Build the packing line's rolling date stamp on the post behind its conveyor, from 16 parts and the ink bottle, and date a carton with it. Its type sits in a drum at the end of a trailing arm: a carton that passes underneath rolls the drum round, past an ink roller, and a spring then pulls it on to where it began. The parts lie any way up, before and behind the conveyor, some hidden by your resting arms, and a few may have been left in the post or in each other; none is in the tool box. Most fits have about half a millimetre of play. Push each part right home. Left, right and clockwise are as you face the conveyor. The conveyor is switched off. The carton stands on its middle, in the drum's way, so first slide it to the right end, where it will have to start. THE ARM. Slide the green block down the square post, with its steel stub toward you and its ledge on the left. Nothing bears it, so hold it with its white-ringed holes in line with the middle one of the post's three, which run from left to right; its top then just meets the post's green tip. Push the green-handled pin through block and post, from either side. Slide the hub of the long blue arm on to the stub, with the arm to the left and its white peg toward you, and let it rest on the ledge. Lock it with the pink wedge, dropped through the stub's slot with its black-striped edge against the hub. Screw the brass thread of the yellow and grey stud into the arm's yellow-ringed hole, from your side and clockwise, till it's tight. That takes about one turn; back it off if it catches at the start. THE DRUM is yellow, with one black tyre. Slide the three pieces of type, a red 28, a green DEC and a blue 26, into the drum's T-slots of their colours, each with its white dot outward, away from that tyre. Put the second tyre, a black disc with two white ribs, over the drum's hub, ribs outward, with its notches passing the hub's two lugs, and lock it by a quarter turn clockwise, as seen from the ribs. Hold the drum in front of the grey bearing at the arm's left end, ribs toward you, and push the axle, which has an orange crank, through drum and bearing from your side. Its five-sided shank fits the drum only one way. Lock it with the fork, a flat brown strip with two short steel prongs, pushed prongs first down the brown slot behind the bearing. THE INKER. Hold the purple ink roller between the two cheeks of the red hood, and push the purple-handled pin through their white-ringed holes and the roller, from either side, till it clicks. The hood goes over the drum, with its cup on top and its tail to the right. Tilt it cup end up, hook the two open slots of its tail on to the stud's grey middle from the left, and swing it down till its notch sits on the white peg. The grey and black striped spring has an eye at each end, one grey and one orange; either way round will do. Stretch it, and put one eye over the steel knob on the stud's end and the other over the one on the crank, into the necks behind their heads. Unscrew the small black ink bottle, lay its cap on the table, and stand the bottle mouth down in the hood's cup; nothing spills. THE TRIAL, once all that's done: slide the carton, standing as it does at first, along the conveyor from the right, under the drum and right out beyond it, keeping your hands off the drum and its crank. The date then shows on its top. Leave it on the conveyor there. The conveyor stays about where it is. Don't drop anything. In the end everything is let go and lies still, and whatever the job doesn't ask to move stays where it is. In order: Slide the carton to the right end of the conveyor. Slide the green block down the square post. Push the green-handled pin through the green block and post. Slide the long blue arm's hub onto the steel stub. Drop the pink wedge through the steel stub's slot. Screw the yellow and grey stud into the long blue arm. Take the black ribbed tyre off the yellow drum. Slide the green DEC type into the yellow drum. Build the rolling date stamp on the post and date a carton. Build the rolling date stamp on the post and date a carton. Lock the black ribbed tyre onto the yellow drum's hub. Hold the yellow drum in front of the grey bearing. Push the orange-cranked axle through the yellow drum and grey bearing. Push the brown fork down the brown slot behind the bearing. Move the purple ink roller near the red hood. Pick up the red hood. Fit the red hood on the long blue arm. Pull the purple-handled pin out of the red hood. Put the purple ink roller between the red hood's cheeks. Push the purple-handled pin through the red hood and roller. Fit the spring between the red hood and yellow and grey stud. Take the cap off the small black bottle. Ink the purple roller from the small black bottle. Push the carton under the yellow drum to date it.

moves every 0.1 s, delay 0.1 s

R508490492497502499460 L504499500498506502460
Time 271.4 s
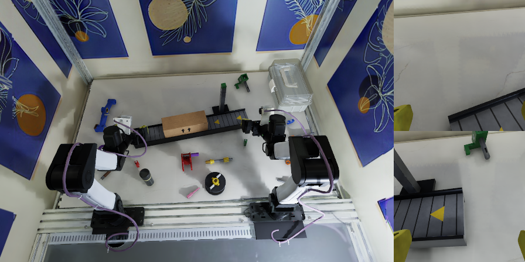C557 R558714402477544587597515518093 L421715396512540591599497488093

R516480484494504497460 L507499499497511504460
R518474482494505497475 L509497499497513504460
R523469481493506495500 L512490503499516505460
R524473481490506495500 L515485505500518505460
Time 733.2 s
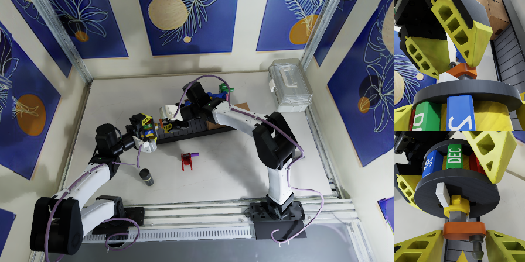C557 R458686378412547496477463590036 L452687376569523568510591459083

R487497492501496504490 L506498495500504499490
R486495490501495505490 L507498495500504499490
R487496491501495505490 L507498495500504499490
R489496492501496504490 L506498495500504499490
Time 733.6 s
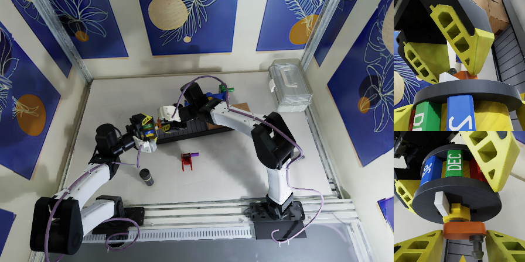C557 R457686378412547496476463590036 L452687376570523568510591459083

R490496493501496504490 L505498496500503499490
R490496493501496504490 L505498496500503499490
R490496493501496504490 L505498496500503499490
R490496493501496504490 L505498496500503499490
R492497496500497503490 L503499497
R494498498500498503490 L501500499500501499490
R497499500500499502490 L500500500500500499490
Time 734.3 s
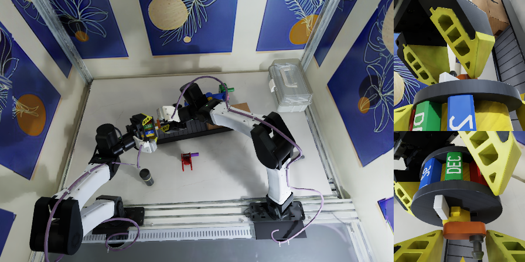C557 R456686378411546496476463590036 L452687376570523568510591459083

R499501502500500501490 L499501500499499499490
R500501502 L498501500
R499501502
hold
hold
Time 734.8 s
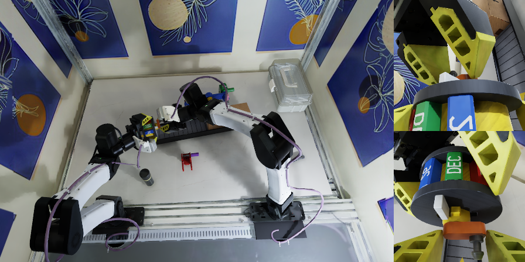C557 R456686378411546496477462590036 L452687376569523568510591459083

hold
hold
hold
hold
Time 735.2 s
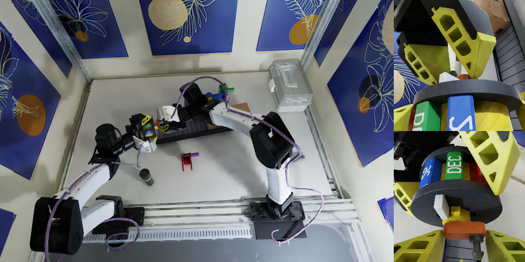C557 R456686378411545496477462589035 L451687377569523569511591459083

hold
hold
L501501499500500500514
L501501499500500500511
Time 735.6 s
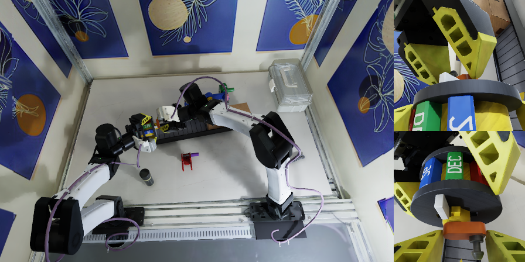C557 R456686378411545496477462589035 L451687377569523569511590459084

L500501499500500500509
R502498500 L500503499
R502497500 L500502499
R502497500 L500502500
R502497500 L507499493
R502497500 L515495487499501501500
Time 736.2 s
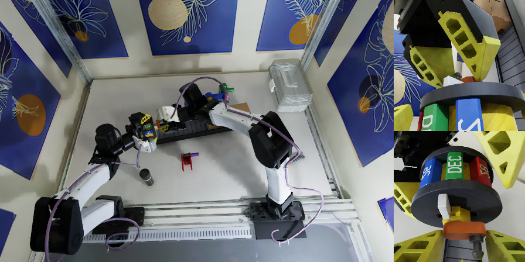C557 R456687378411546496476462590035 L452687376570522568511591459093

R507494497500508500490 L517490477
R513492495500517500490 L513489473498497501500
R518490494500524500490 L493495471495494502500
R519478497503527502490 L476506472491491503500
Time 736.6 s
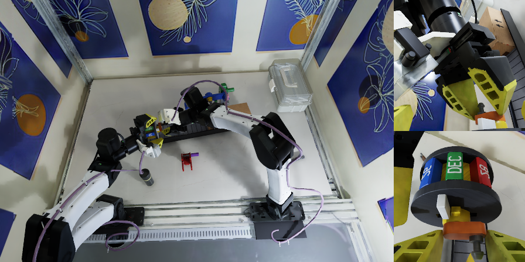C557 R458692376413550499481468593035 L460677367576514564510594468093

R511463507508522506490 L473522484486491504500
R511459513510525508490 L481532493484493505500
R513464514510528507490 L492537499483496505500
R518473510509531506490 L495535500484497505500
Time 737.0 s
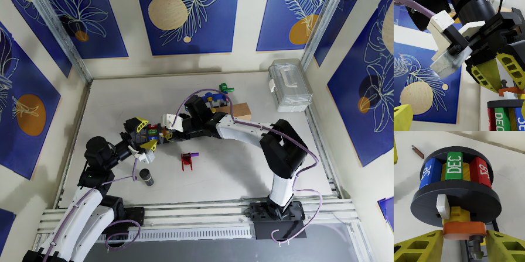C557 R463692373416553514498470595035 L455672361572510569513595472093

R520475508508532505490 L495530501487497504500
R522473512509534507490 L495527501488497504500
R523470515510536508490 L496524501490497503500
R525470517510537509490 L496520502492498503500
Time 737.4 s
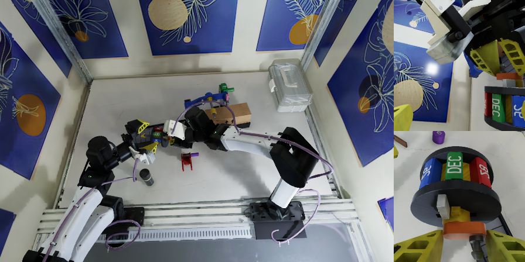C557 R468695369425557533518470594035 L455676361572516568512593465093

R526470517510537509490 L496514502495498502500
R527472516510537510490 L497507502497498502500
R529474516510538509490 L498502501
R530476515510538509490
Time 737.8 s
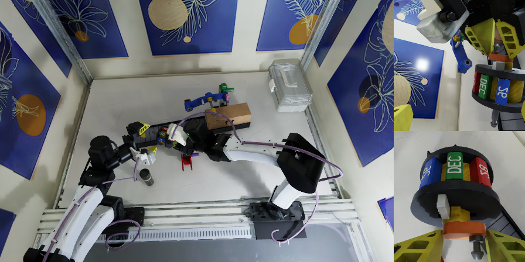C557 R474698368437558552541468585035 L454680361570522568511591459093

R532477515510539509490 L500497500
R534479514510537509490 L504501513505502501460
R535481513510536508490 L507506527507504502460
R533483512509532506490 L509507532508505502476
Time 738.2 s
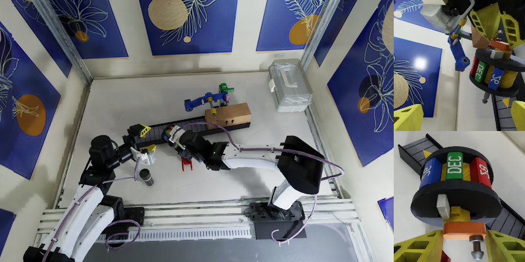C557 R478699367453556568562467571035 L454683363569524568510590458064

R533485510509530505490 L510502536512507502500
R532488509509529504490 L513491537518509501500
R533491508509529503490 L515485540521511501500
R528491508509524501490 L513476530521510500500
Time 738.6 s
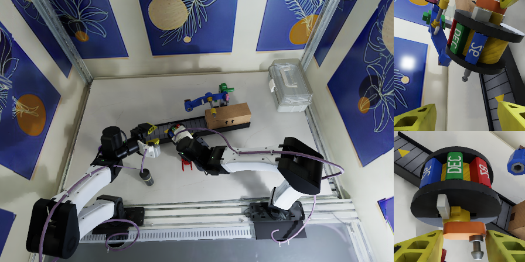C557 R483699367465554577576468557035 L455695374569532565503588453051

R528495508509524500490 L513470533523510499500
R528498508509525499490 L514472536524510499500
R529500507509527499490 L515484543521511500500
R527497513510526499490 L514490544521511501500
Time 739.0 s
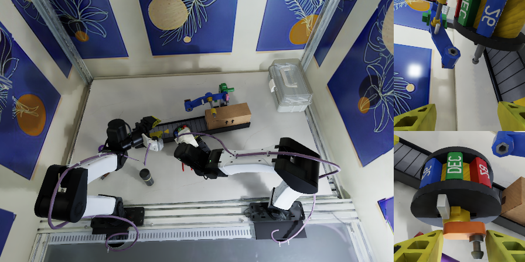C557 R488702366477554581584468544035 L458697384572528563498592461051

R524490519511524500490 L513487541521511501500
R521485523512521500490 L513484537521511500500
R519482523512518500490 L512484529519510500500
R517481523512515499490 L511485524517509499500
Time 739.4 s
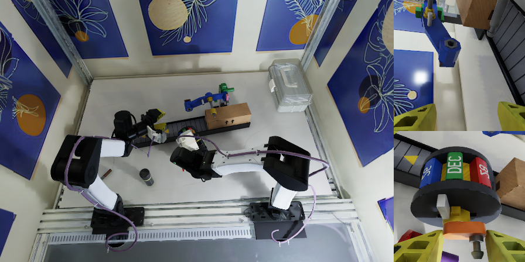C557 R490707367488555583589468534035 L460701397575525561493595470051

R517481524511513498490 L509487519514508499500
R516480523511512498490 L508488517513507499500
R514479522511511498490 L507488514511507499500
R512479520511510498490 L507488512510506499500
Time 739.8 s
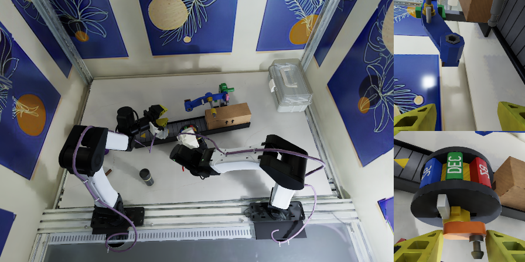C557 R491707370491554584590469530035 L462702403577521560490597478051

R511479520511509498490 L506489511509506499500
R511479520511509497490 L506490510508506499500
R510479520511509497490 L506491510508506499500
R509478519511508498490 L506491509508505499500
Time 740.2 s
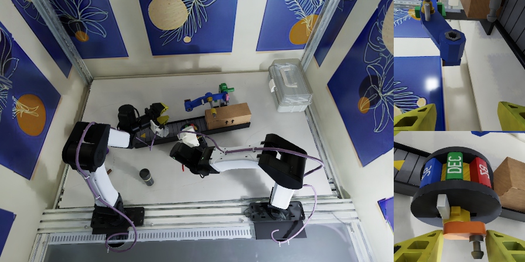C557 R491707372493554584591469528035 L462702406578520559489598481051

R509478517511508498490 L505491507507505499500
R510479516511508498490 L504490505506505498500
R510479515511508498490 L504489503506505498500
R510479515511508498490 L504490503505504498500
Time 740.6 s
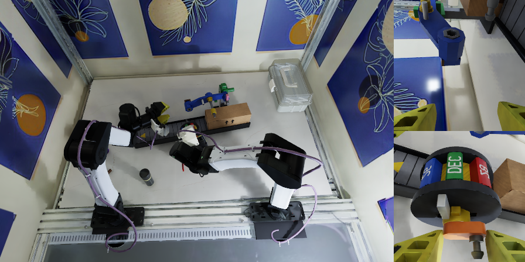C557 R491707372493554584591468528035 L463703407579520558488598483051

R510479515511508498490 L504490502505504498500
R510480514511508498490 L504490502505504498500
R510483511509507498490 L503491502505503498500
R509488508507506498490 L502494501503502499500
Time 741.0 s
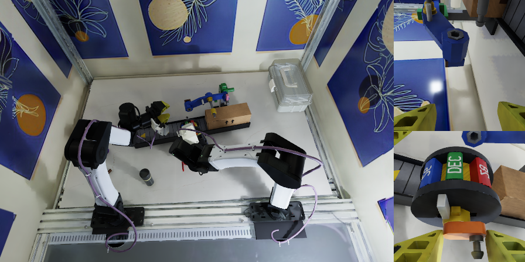C557 R491704375495551586591468525035 L463701408580517557489598486051

R508492505505504497490 L501497501
R506495503504503498490
R504497501503502499490
R502499500
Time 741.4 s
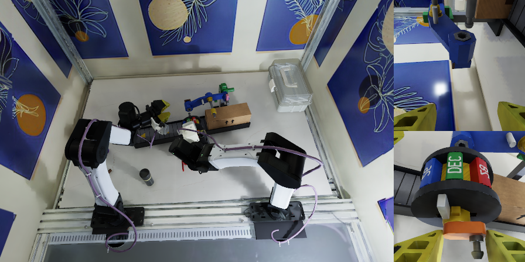C557 R493702376499546589592465520035 L464700408581515556489599488051

hold
R501502499
R500503498
R500503498
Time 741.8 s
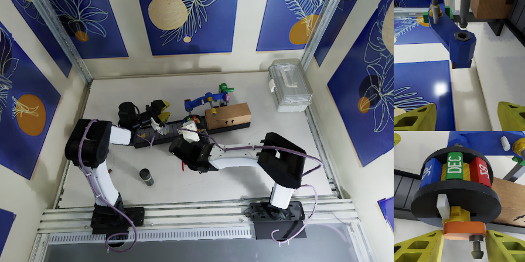C557 R493701377499545589592465518035 L464700408581515556489599488051

R501503498
R501503498
R501503499
R500503499
R501503499
R501503498
R501503499
R501502499
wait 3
R499500502
R498498505
R497498507499500500490
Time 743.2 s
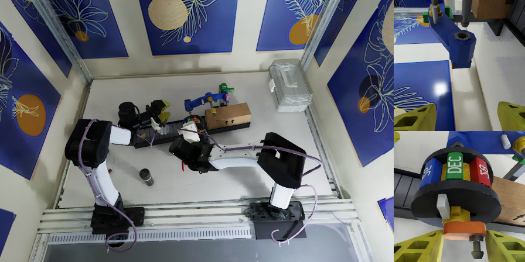C557 R493702376500545589592465518035 L464700408581515556489599488051

R496498510
R496498509
R494496507
R492494505
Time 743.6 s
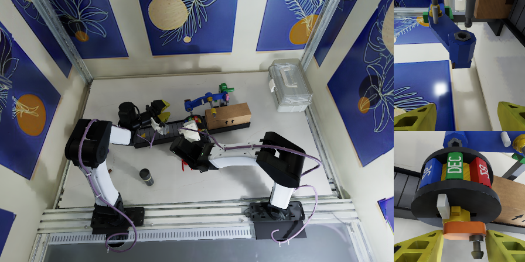C557 R495703378501546589591463518035 L464700408581515556489599488051

R492493505
R492493505
R492493505
R493494504
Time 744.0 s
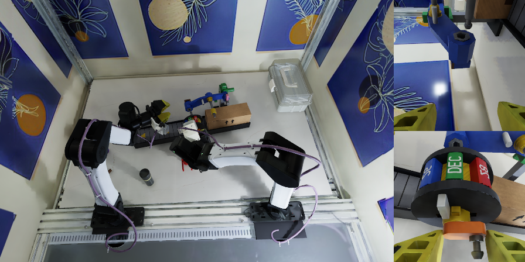C557 R494702378501546589591463519035 L464700408581516556489599488051

R496496503
R499499501
hold
hold
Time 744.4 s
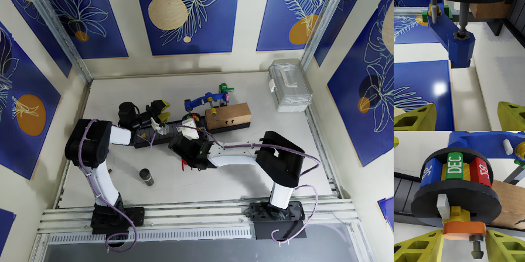C557 R493701379500546589592465519035 L464700408581516556489599488051

hold
R500500501500501499490
R500500502
R500500502
R501499502
R502499504
R501499506
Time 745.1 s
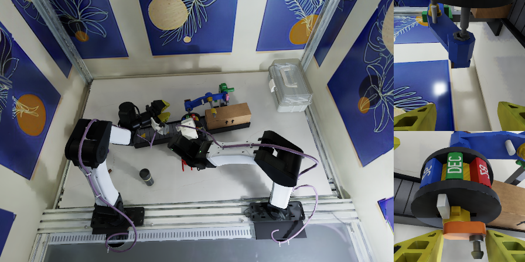C557 R492701379500546589592465518035 L464700408581516556489599488051

R501499507
R501500507
R500501505
R500501502
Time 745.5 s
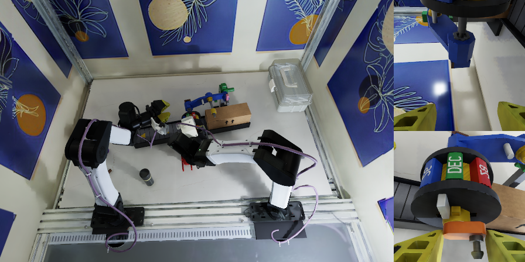C557 R492701381501546589592465518035 L464700408581516556489599488051

hold
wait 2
R500501503500500500508
R499500506
R499501506
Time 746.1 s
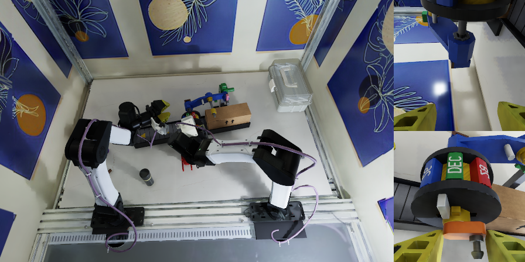C557 R492701382501546589592464518036 L464700408581516556489599488051

R499500507
R499500508
R499500507
R499500508
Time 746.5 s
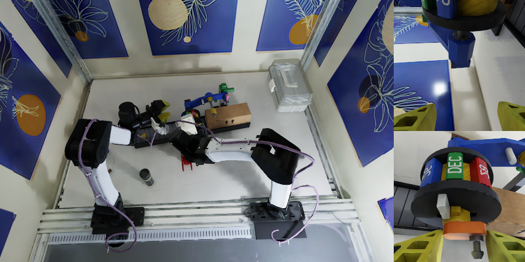C557 R491701384501546589592465517036 L464700408581516557489599488051

R499500508
R499500507
R498500508
R498500508
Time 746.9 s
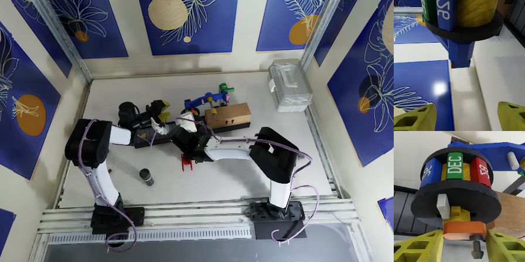C557 R491701386501546589592464518036 L464700408581516557489599488051

R498500507
R498501507
R498501508
R498500507
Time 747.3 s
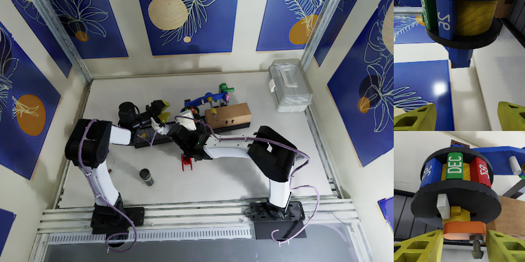C557 R490701389501546589592464517036 L464700408581516557489599488051

R497500508500501500500
R497500508
R497500507
R498498505500501501500
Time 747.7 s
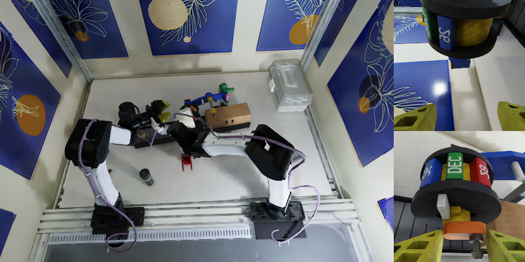C557 R489701391502545589592465516036 L464700408581516557489599488051

R500496505501501502500
R500496505501502502500
R500496505
R500496505
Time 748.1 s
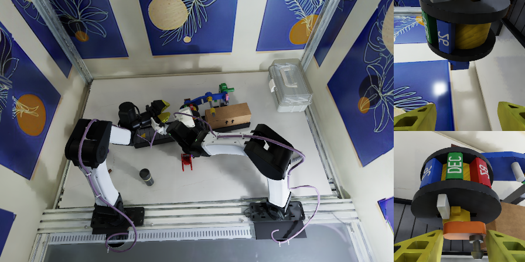C557 R489701392502545589592465516036 L464700408581516557489599488051

R500496504
R500496504502501502500
R499498502501501501500
R499500500500500500500
R498502498499499500500
R498502498
R498502498
R498502498
R498502498
R498502498
R498502498
R498502498
R498502498
R498502498500499500514 L494502494495495502489
R498502498500499500509 L489504488490490504489
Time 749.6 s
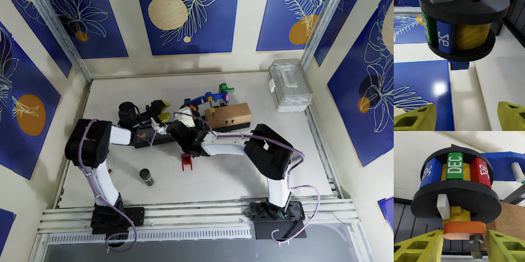C557 R489701392502545589592465516038 L464700408581516557489599488048

R499496492 L483505483486485505494
R501494485498499497500 L480500480485482506500
R502485479497499496500 L478500482484481506500
R503476474497499496500 L477505483481480506500
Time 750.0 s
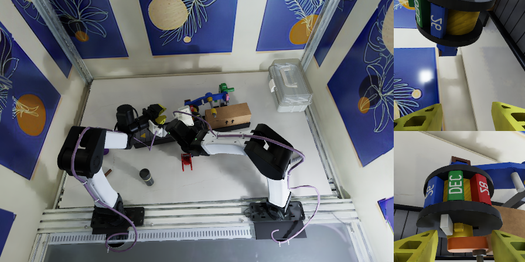C557 R488699393501544590593467515045 L458702404571527565487596474040

R504479476498499497500 L478512481479480506500
R508484481498500497500 L479515478478480506500
R510493486498500497500 L478517475478480506500
R510498488498500496500 L477516474478480507500
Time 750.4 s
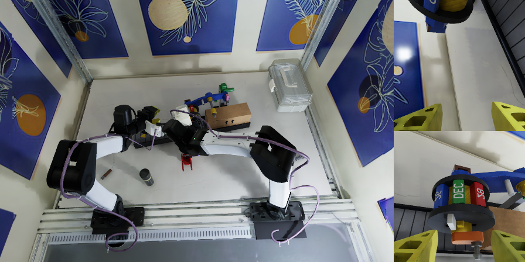C557 R486693389500544590593467516045 L451703401556542572488589456040

R509498489498500497500 L476516473478480507500
R508498489498500497500 L476515472478480507500
R507498490499500497500 L476512473480479506500
R506500492 L476507475481479506500
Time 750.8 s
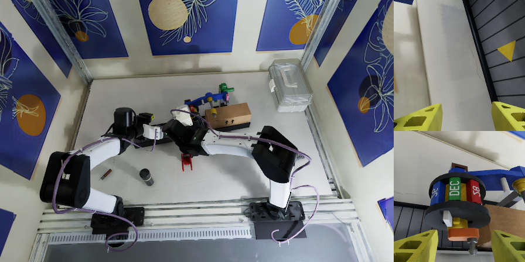C557 R487692388501545589593466516045 L444708394538561569492577436040

R504504495 L476502477483479506500
R504507497 L476498479484479506500
R503507498 L476498478484479507500
R502505499 L476499476483479507500
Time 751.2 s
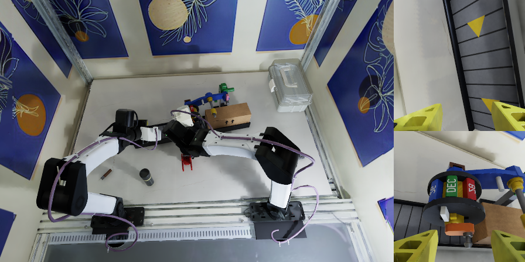C557 R488692387502545589592465516045 L437712387520576562501563422040

R500503500 L476499475483479507500
L475500474483479507500
L474501473483479507500
L474503472482479507500
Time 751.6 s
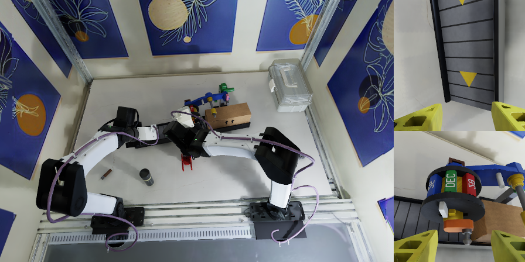C557 R489693386502546589592464516045 L430713382504586551514550414040

L474506472481479508500
L474508471480479508500
L474507470480479508500
L473505469480479508500
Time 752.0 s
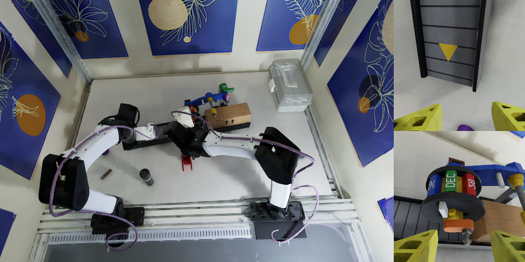C557 R489693386502546589592464516045 L424714376490593535527536411040

L472504469480478509500
L472504469480479509500
L473504467479479509500
L473502466479479509500
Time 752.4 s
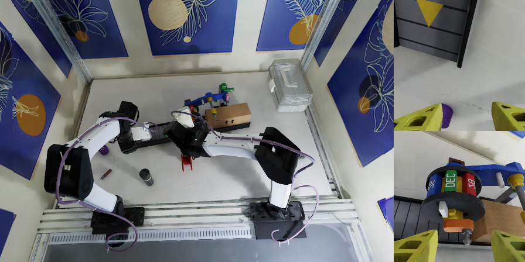C557 R489693386502546589592464516045 L417717371479597515543523413040

L474500466479479510500
L475499465479480510500
L482498470484486508500
L483497471484487507500
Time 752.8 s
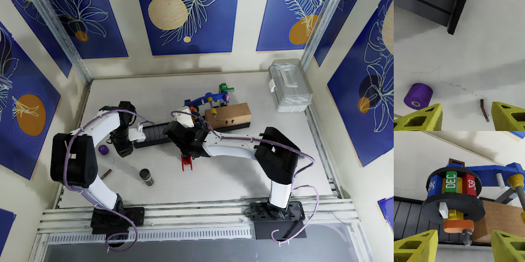C557 R489692386502545589592464516045 L411719365472596494559512420040

L484496472485488507500
L484496474484488507500
L488495477487491506500
L490494478488493505500
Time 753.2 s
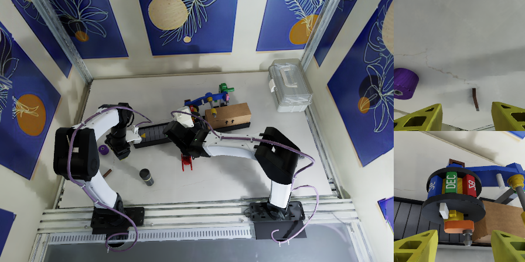C557 R489692386502545589592464516045 L407720361470593481568507427040

L490493479488494504500
L489494478488493504500
L489494478487493505500
L490494477487494505500
